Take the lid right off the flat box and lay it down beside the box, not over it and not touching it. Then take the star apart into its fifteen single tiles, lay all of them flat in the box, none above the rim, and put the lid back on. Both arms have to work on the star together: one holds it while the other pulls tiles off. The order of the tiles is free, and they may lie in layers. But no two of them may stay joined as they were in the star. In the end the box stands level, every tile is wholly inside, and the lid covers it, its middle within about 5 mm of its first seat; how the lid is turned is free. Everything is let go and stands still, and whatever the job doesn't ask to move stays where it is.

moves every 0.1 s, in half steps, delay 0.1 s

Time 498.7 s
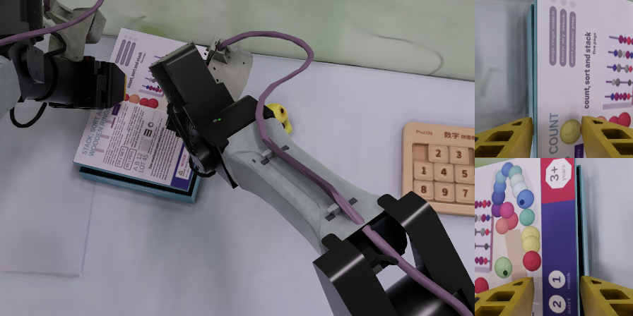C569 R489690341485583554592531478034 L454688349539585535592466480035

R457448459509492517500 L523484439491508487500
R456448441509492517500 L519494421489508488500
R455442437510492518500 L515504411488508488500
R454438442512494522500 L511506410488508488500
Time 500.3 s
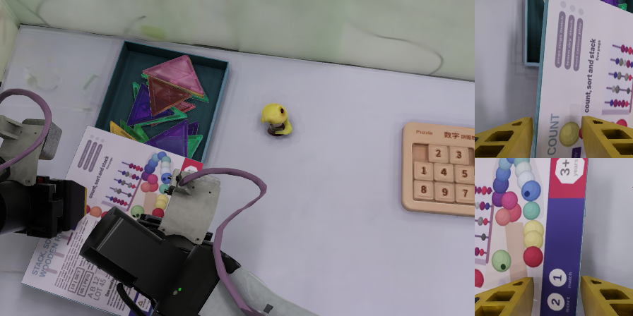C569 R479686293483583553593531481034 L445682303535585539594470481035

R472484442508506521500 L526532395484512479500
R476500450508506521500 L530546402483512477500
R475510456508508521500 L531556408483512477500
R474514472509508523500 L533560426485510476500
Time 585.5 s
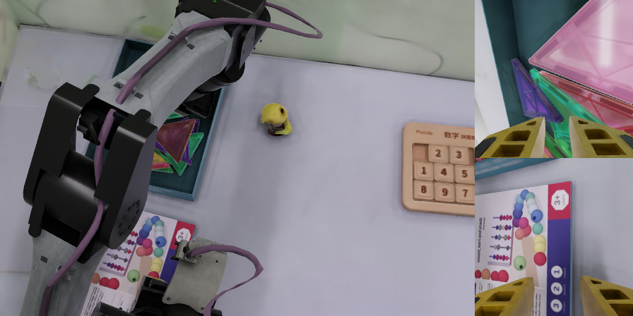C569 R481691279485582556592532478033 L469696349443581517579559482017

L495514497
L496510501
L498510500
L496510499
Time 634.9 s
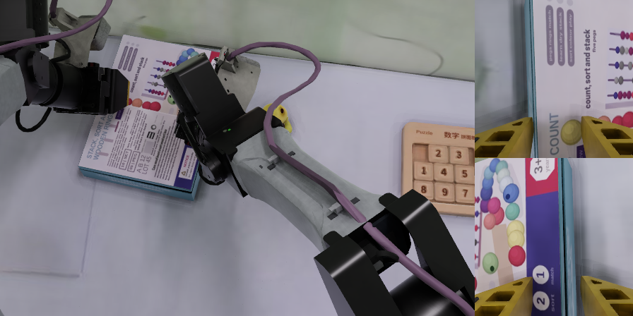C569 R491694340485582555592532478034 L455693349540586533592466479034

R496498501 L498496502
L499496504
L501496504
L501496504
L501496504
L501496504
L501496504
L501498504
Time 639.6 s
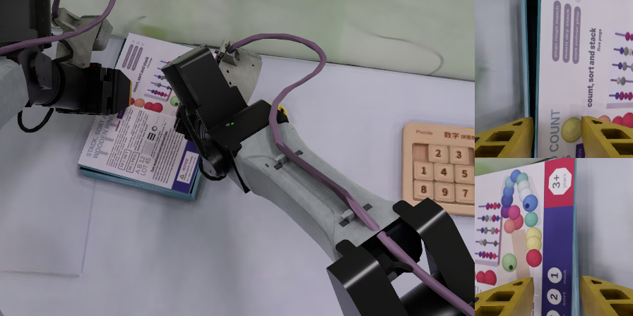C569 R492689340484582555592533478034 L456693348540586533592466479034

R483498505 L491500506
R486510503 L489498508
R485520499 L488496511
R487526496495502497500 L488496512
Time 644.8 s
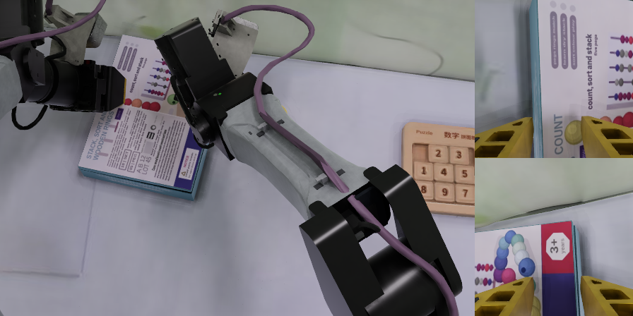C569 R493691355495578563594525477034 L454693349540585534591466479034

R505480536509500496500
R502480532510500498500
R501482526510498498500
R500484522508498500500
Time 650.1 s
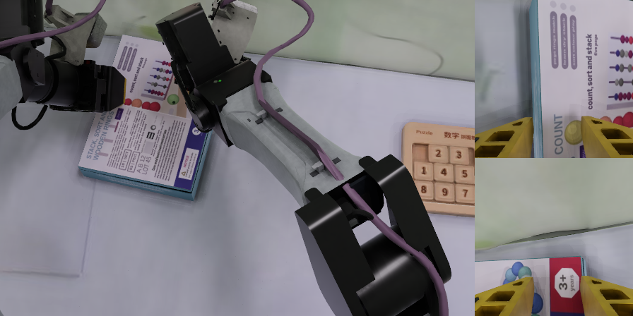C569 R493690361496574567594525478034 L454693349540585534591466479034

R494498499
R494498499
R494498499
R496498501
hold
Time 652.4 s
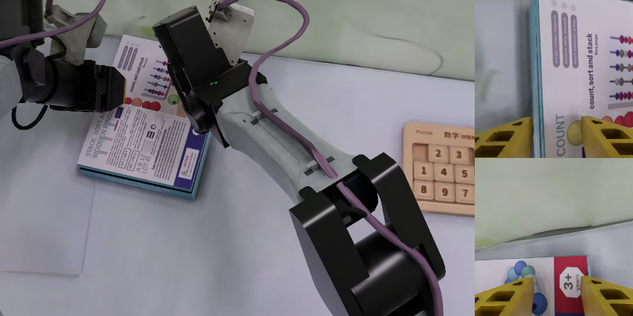C569 R492692361497574567594525477034 L454693349540585534591466479034

hold
R502496498
R502492498
R501484496
R500476492
R493474463494498503500
R487472433491496508500
R483470424489496508500
R475468415488494512500
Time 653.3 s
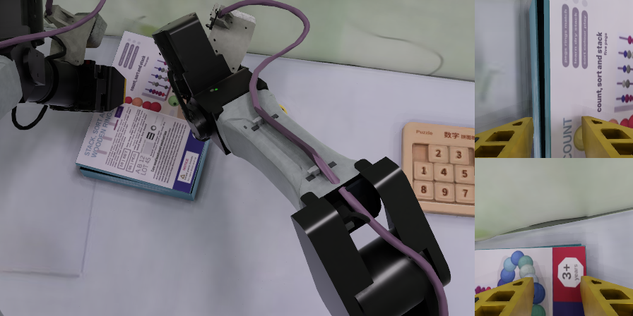C569 R492692356497576565594524477034 L454693349540585534591466479034

R471468414489494516500
R472468408487494519500
R472466410487494519500
R470468420489494516500
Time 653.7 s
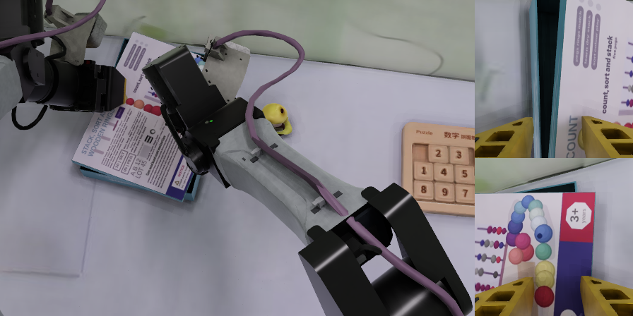C569 R490692343492580560594526477034 L454693349540585534591466479034

R474466432492496514500
R479468443494496513500
R486468460496498511500
R488468468498498511500
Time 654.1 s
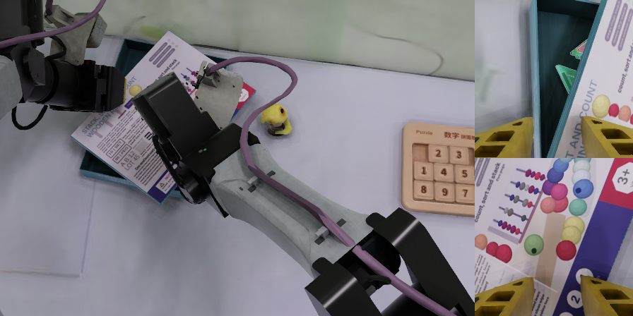C569 R487692333488582556593529478034 L454693349540585534591466479034

R488468472500498508500
R488468472502498508500
R487468474502498508500
R487468476502498508500
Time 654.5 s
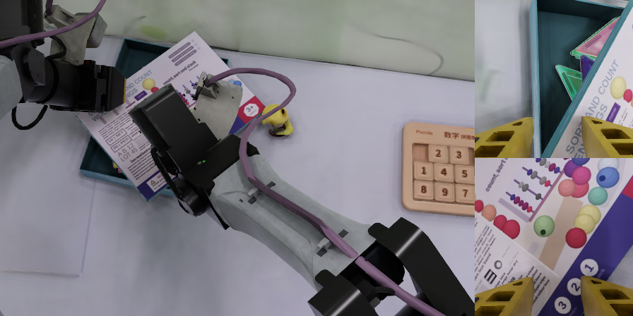C569 R486692329487583554593529478034 L454693349540585534591466479034

R488470478503500507500
R491476483503500506500
R491480487
R495480493
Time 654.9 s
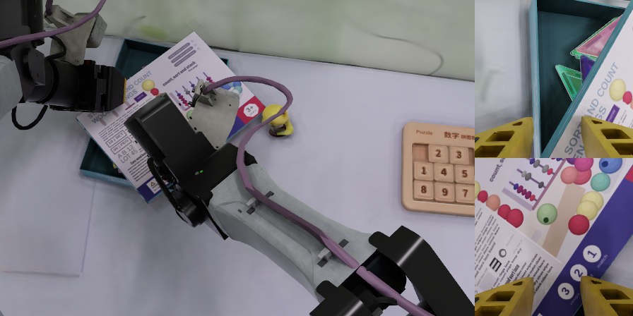C569 R485692327486583554593531477034 L454693349540585534591466479034

R497480493
R497480493
R497480493
R497480493
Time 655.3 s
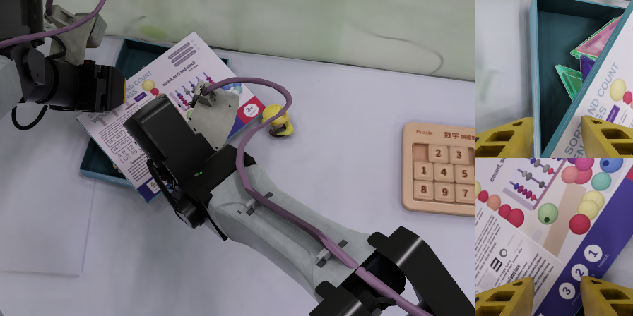C569 R485692327486582555592531477034 L454693349540585534591466479034

R497480493
R497480494
R497482496
R498484500
R500492500
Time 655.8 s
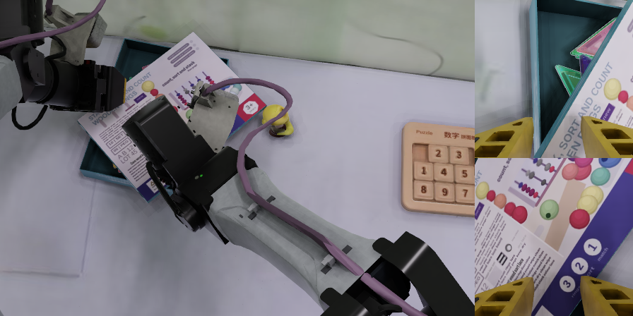C569 R485690326485582555592532478034 L454693349540585534591466479034

hold
hold
hold
R500488500 L498490500
R500478500 L498480502
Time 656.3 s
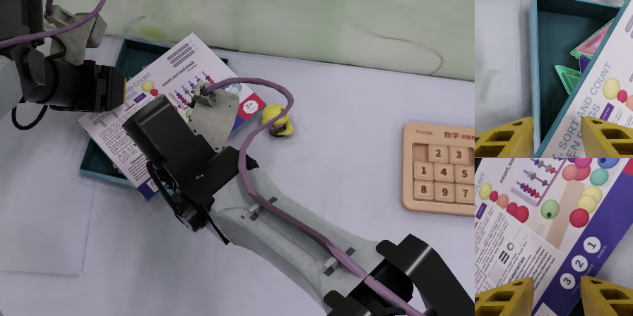C569 R485690326485582555592532478034 L454693349540585533591466479034

R502464498 L497466505
R502454498 L494450513
R505460503502514502500 L502450520508510498500
R508472509503526504500 L510458522509524496500
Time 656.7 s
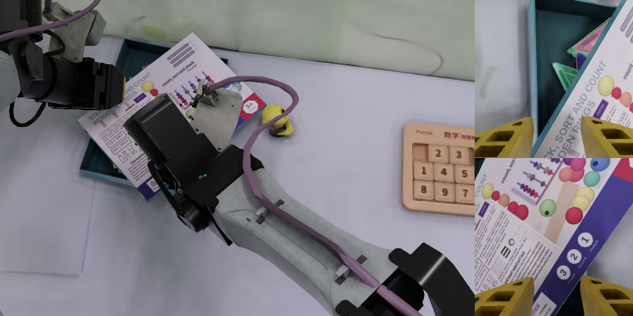C569 R486685324485583554592532477034 L454689350540586532591465479034

R513486514502538502500 L518470519511536494500
R519496515502546500500 L524480518511542492500
R524500518504550497500 L527488511511546492500
R526510517501552496500 L529486511511546492500
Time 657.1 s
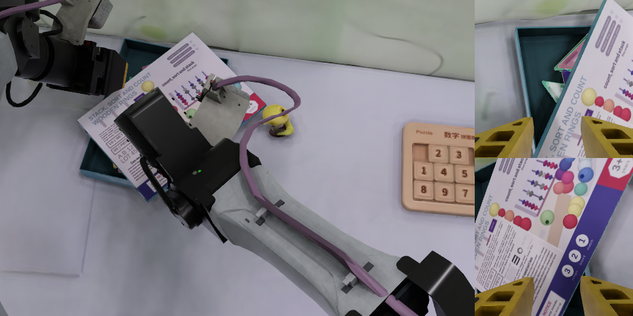C569 R486682325491582557586535464034 L456686353546584530587465465034

R529524515498552492500 L529482513513548491500
R531528512498552490500 L531480514515548491500
R533524510498550490500 L533482510512546489500
R530522508498546490500 L531484504510542490500
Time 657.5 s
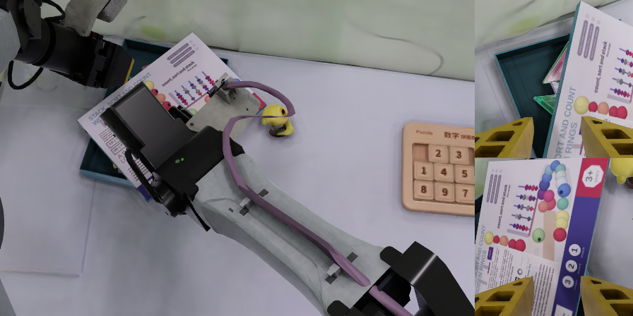C569 R489682327505582557574535442034 L459685357554581523576466445034

R528520507500540490500 L527486503508538490500
R524528506500528490500 L522492498507528493500
R519534502500518490500 L518500497505518493500
R515538503498510490500 L515506493503512493500
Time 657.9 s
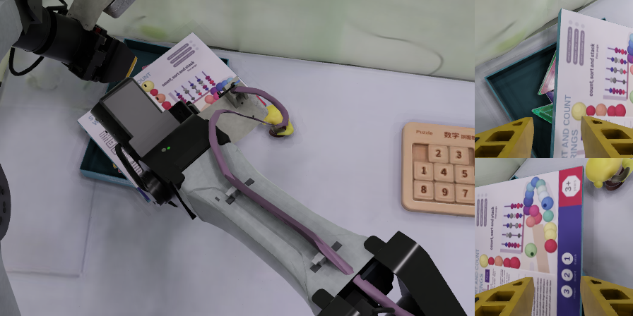C569 R491682327513582556564536432034 L460685358557580518568466435034

R513538504498506490500 L513508495501508494500
R511536502498504488500 L513508495501508494500
R511536502498504488500 L513506495499506494500
R511534502498504488500 L513504495501506494500
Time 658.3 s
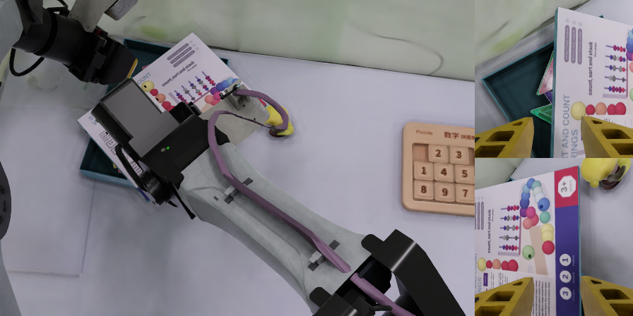C569 R491682327514582556563536431034 L461686358558580518567466434034

R511534504498504488500 L511502496501506494500
R511532504500502488500 L511502496501506494500
R511530502500502488500 L512502498501504496500
R509524502500502490500 L508502498
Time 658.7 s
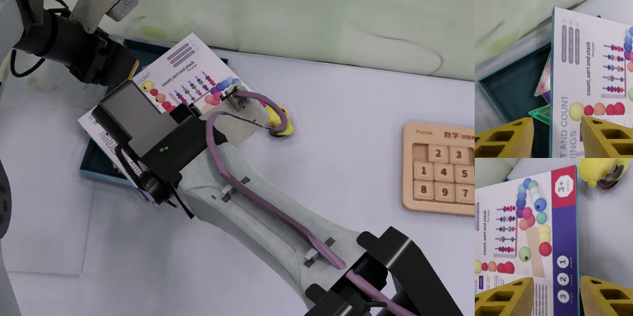C569 R492685327516582555563534430034 L461686357560578517565465432034

R506514501499502494500 L506502499
R504506501
hold
hold
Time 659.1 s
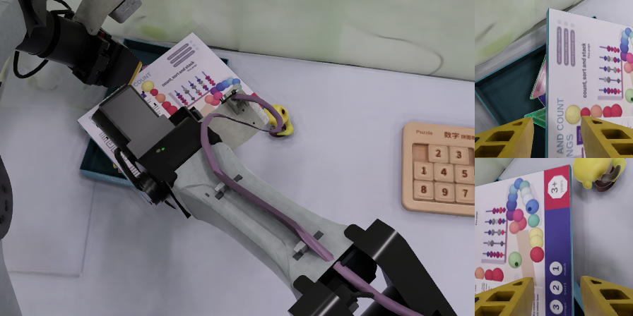C569 R492687327519582555564532430034 L462686357560578517564465432034

hold
R500506500 L507508503500502500500
R500512502 L513516504
R500516502500502500500 L517520503
R502516502 L517518503
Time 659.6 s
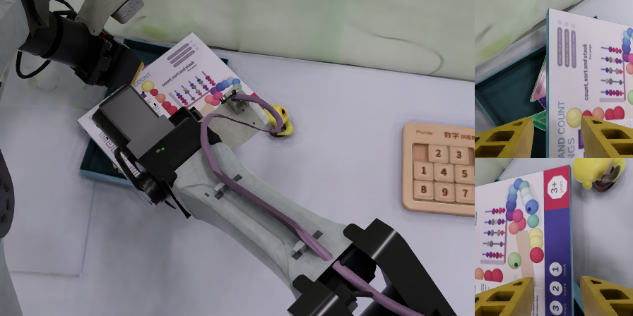C569 R492687327519582555564532430034 L463687357561578516564465431034

R502518502 L509516502
R500520502 L503514506
R499520504 L501518504
R500516502 L498514502
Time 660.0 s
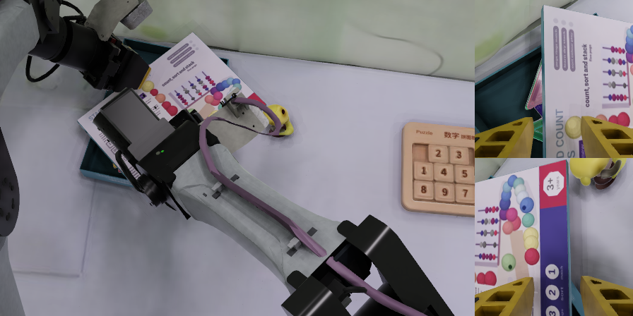C569 R492689328519582555563532430034 L465690357561578516562466430034

R499514504 L502512500
R497512507 L504508499
R497510507 L504504499
R497506505
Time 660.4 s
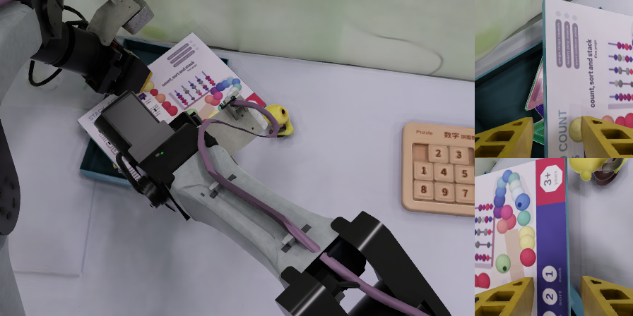C569 R492692328520582554563532429034 L466693357561578516562465430034

R499500504
R499498504 L498496502
R499498504 L498496502
R499498504
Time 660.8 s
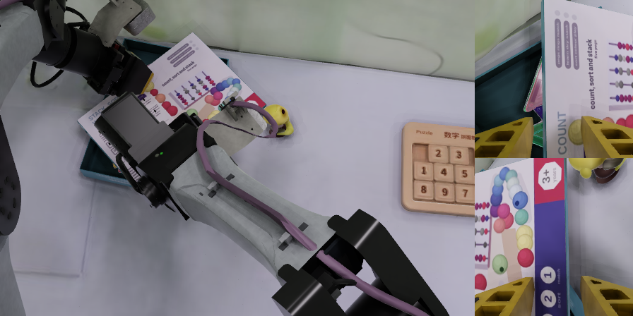C569 R492692328520582554563532429034 L466693357561578516563465430034

R499498504
hold
hold
hold
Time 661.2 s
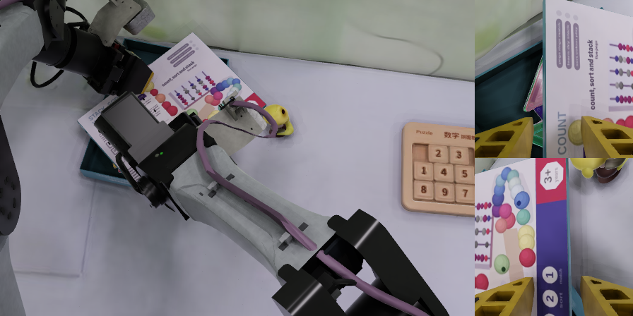C569 R492692328519581555563532430034 L466693357561578516563465431034

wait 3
R495500505 L503498495
R492500512 L506498491
R494500509 L506498491
R495498507 L503492495
L500486502
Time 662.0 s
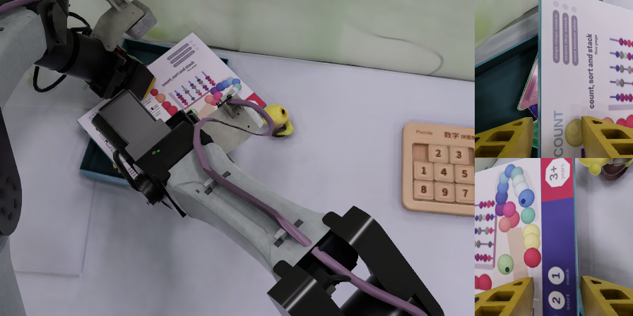C569 R491693329519581555563532430034 L466694355561578515563463432034

L500486502
L500486502
L500486502
L500486502
L500488500
L500492500
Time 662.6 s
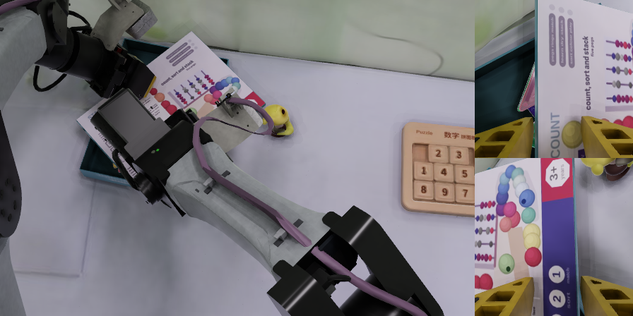C569 R491692329519581555563533430034 L467693356561578516563464431034

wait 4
R502500498
R503500495
R506506497
R507510497
R504508499
R502508500
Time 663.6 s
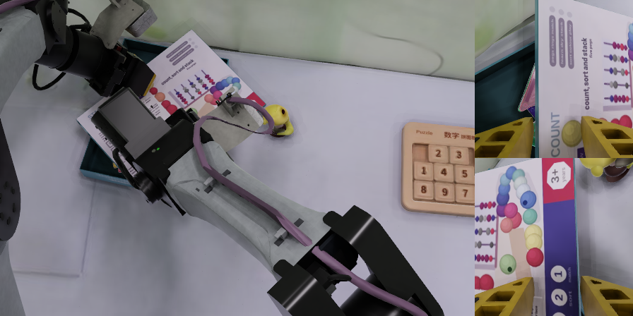C569 R491692330519581555563533429034 L467692356561578517563465431034

R500508498
R500508498
R500508498
R500508498
R500508498
R500508498
R500508498
R500506498
R500506498
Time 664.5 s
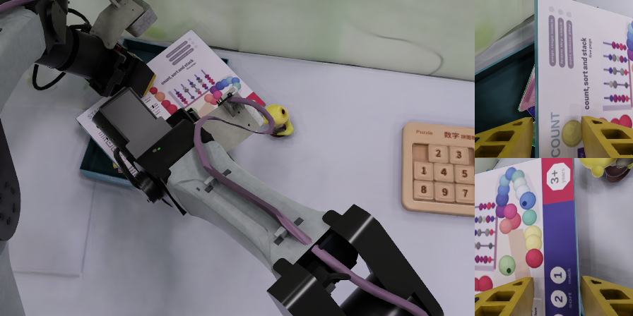C569 R491693330519581555563533430034 L467692356560578517563465431034

R502504498
hold
hold
hold
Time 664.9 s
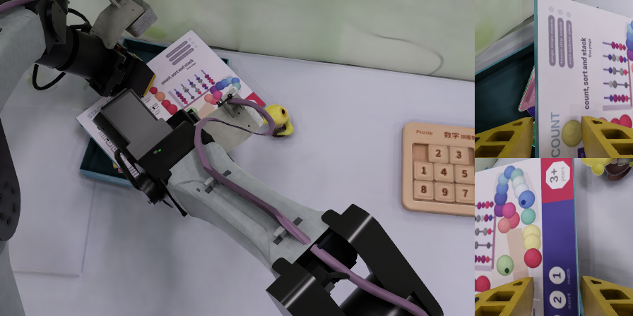C569 R491693330519581555563533430034 L467692356560578517563465431034

hold
R493494505503500504500 L506502491496502499500
R486490511505500505500 L513502483491504496500
R477484519508500511500 L519504474489504494500
R470480524511498514500 L524504467486506492500
R470474524511498514500 L525498471486506492500
R470468524511500514500 L523492471486506492500
R468454527511500514500 L523478473486506492500
R467442527511500514500 L524464475486504492500
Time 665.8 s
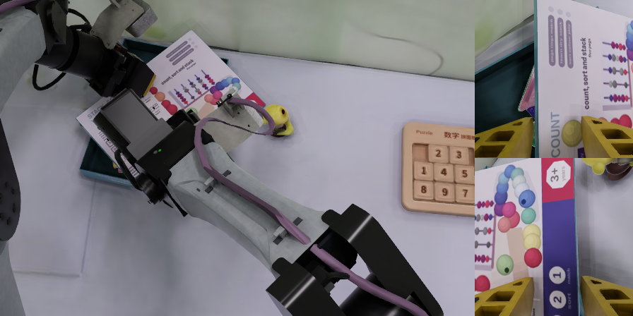C569 R491693330519582555564532430034 L467692355560578516563465431034

R463430528513500514500 L520454478488504492500
R462426524515500515500 L516450477490506492500
R459422520515500515500 L511442471490504492500
R459414520515498515500 L506434468490502492500
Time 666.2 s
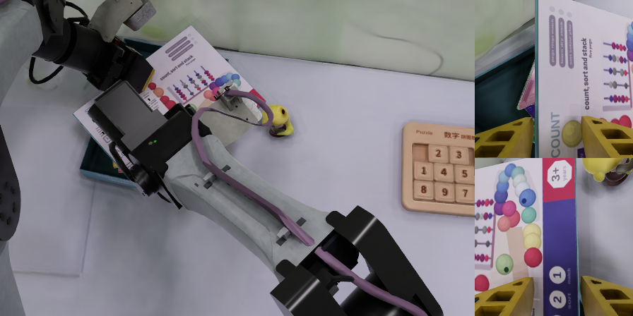C569 R491690330520582553564530429034 L467689356560578515563464432034

R458410516516492517500 L500436459493496493500
R455412511518488519500 L494442450493492493500
R455420499518478519500 L489454435491484494500
R453416491518470521500 L486468429489478494500
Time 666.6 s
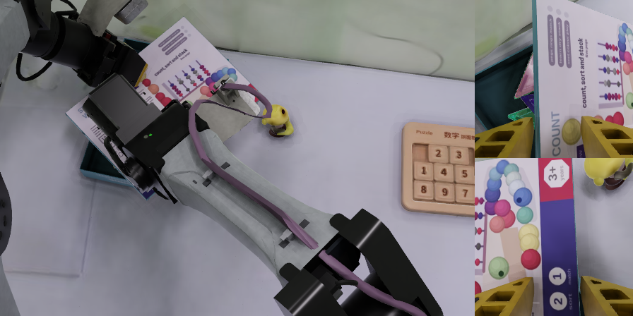C569 R490687329520583552566528431034 L465681353560578518565465433034

R451418481521464522500 L482480420489472494500
R445420478521462524500 L480486420491468496500
R440426473521460524500 L478488417493468495500
R437428469521462526500 L478490419495468497500
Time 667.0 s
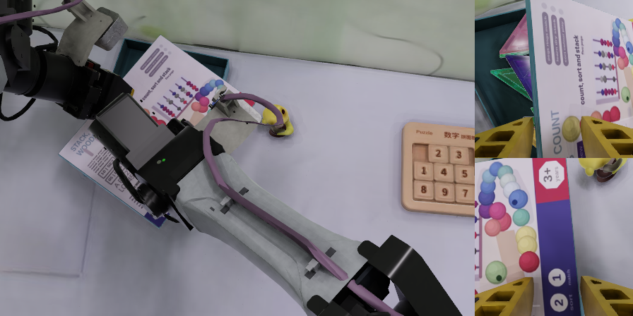C569 R491684321512585552577525441034 L461679340557579523574462444034

R439432479521468526500 L486492438497476496500
R438432475522470528500 L487494435497478496500
R435434472522472528500 L487494433497478494500
R435434472520474529500 L487498435497480494500
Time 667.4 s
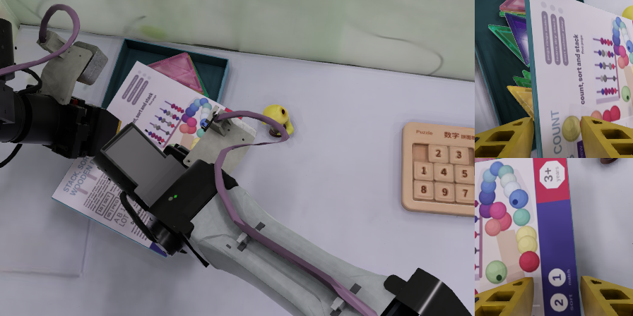C569 R489684313504585553585525453034 L457678328553580530581462456034

R435434468520474529500 L487494431497480496500
R434434466518476529500 L488494427497482496500
R436436466518478529500 L490498429495484495500
R435438460516478529500 L489498425495484495500
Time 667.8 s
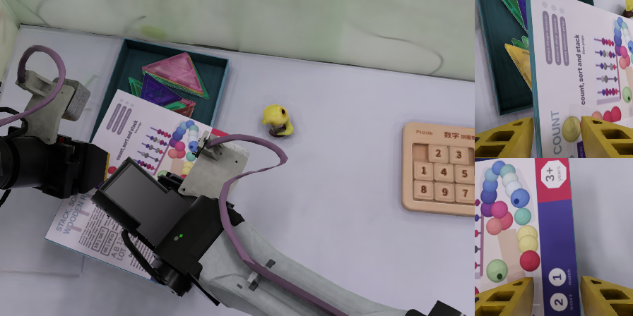C569 R487683305498585553589526463034 L454678316549580535586463465034

R436440453516478529500 L490502418493484493500
R439442459514482528500 L494506426493488493500
R438444455514484528500 L493506422491488494500
R439448449514486530500 L492510418491490494500
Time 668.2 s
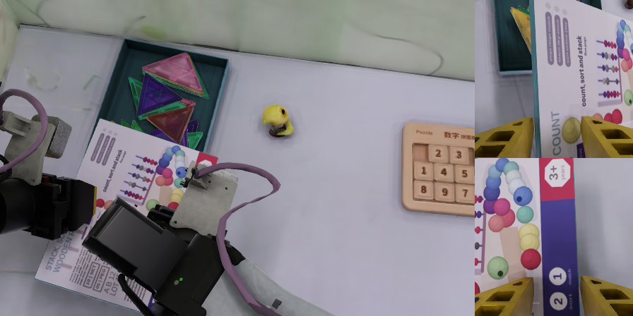C569 R484683295491584553593526473034 L450677305544580541590464473034

R445450460512490528500 L498510429488494492500
R443454460512494530500 L500514427490498492500
R443458460512500530500 L498516427491502494500
R444470454512500528500 L502528424490504492500
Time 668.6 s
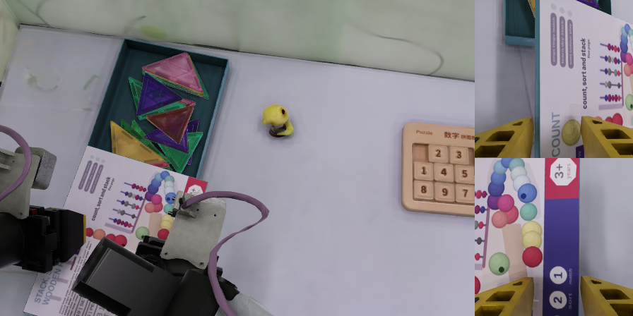C569 R481684286487585551594527479034 L447679294541581541591464480034

R445474460512504530500 L505530432492506491500
R451486479514506530500 L511540451496510489500
R456494492514508530500 L514546467498510488500
R458506506514508528500 L518550478500510488500
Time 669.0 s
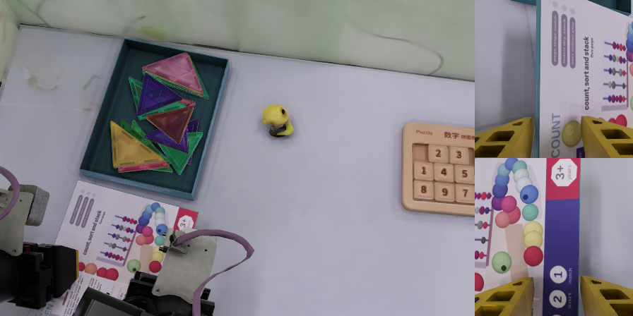C569 R480688279486585551594528480034 L445685286540583539592464483034

R456514513512506528500 L518548490504508489500
R452516515511504526500 L518544499506506489500
R452512515511504526500 L516542501506506489500
R452502515511504526500 L513532506506506491500
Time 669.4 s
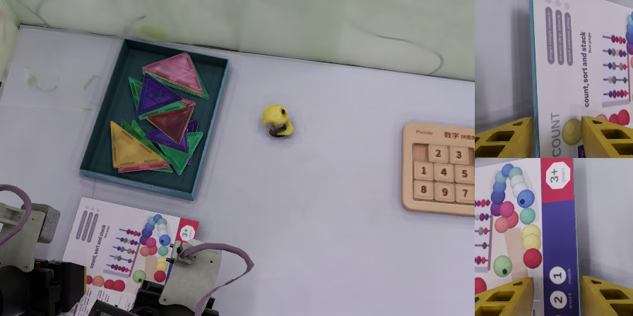C569 R480696278487585552594528479034 L446694284540584537592464482034

R456496515511504526500 L510524508507504493500
R462490514511504524500 L506514511509504492500
R468488514510504520500 L504510511507502495500
R476488511509504515500 L502504510507502497500
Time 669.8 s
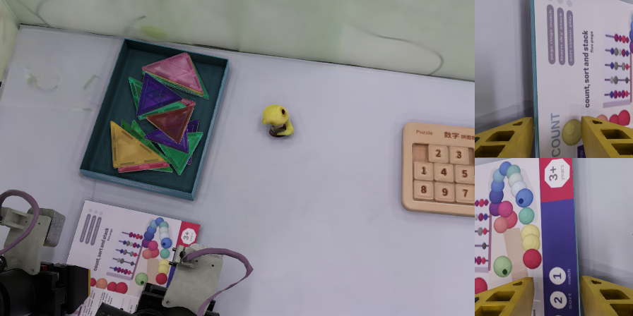C569 R480700278485584552593529479034 L446699284540583538592464481034

R483492509508504511500 L498500511507502497500
R485490507506504511500 L500500508506502497500
R491490506506504509500 L496498511506502497500
R499494504505504505500 L492496514508502500500
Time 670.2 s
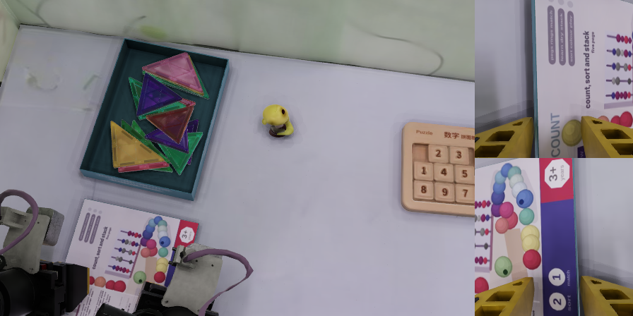C569 R480701278484583554593531479034 L445700285540583539592465481034

R503496504504504501500 L491496514508502500500
R507494503 L487492517508502500500
R511494502 L483494518506502501500
R511494504 L483492520506502501500
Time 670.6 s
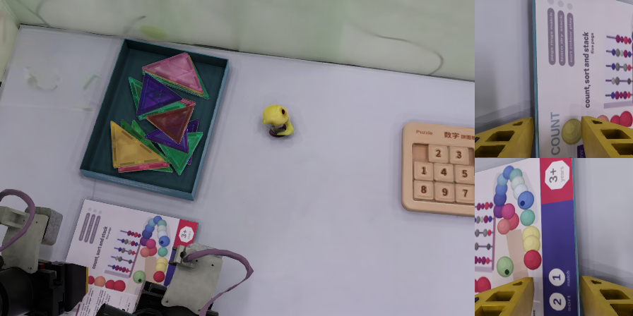C569 R480701279484582554593532479034 L444700285540583539591464481034

R511494502 L483490520507502503500
R510494498 L487492517507502505500
R508494498 L488494512507502505500
R510494498 L488494512507502505500
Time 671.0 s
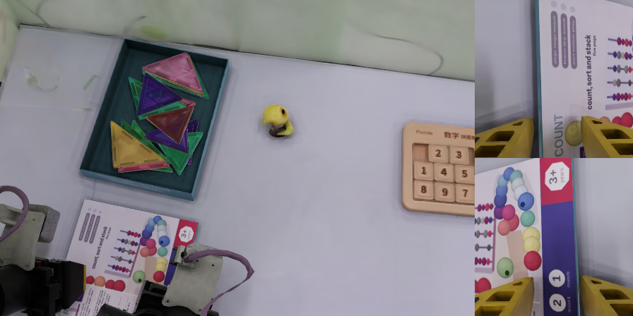C569 R480700279484582555592532479034 L444700286542583538591463481034

R508494498 L488494512507502505500
R506494499 L490494512507502503500
R502494502 L492494510
R500494502 L495494507
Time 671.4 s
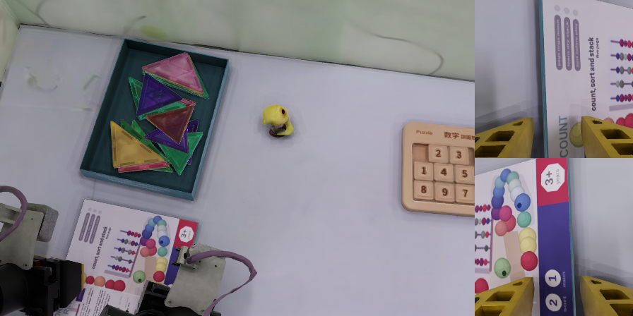C569 R481700279484582555592532479034 L443700287541582539591465480034

R500494502 L499496504
R498494502
R496494503
R494494503
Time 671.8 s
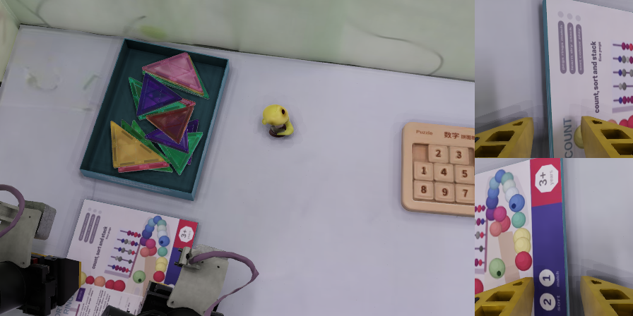C569 R482701278486582555593531478034 L442700287540582540591466479034

R494494503
R494494503
R494496503
R494496503
R494498501
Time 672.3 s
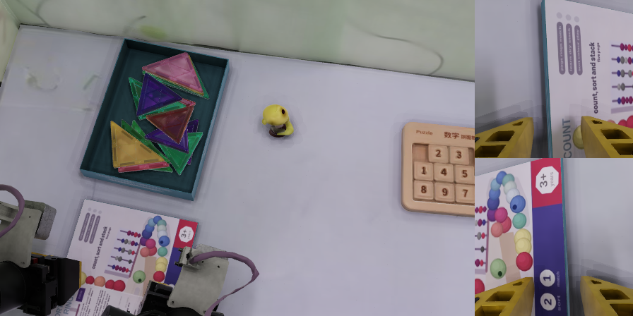C569 R482700279485582555593531478034 L442700288541582540591465478034

R494498501
R494498503
R496498503
R496498501
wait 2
